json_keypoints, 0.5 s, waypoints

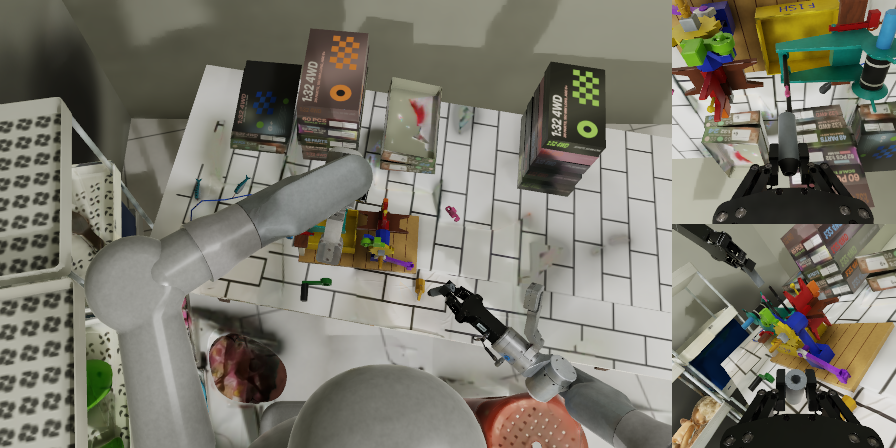R 379 -191 132, 69 72 -2, 57 -57 -59, 17. L 545 27 232, 34 -6 -94, 20 98 2, 17. Camera 68 54 1236, 38 -1 -93, 2 -100 2
{"right": {"points": [295.8, -277.3, 133.5, 368.3, -180.3, 142.7, 389.8, -201.5, 120.5]}, "left": {"points": [503.7, 33.6, 344.1, 548.5, 45.3, 231.8, 540.9, 8.6, 231.2]}}

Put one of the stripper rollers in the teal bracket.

{"right": {"points": [295.8, -267.5, 130.9, 376.4, -179.4, 147.3, 388.9, -190.9, 130.9]}, "left": {"points": [519.9, 34.1, 337.9, 563.2, 39.7, 225.5, 558.8, 16.6, 225.2]}}
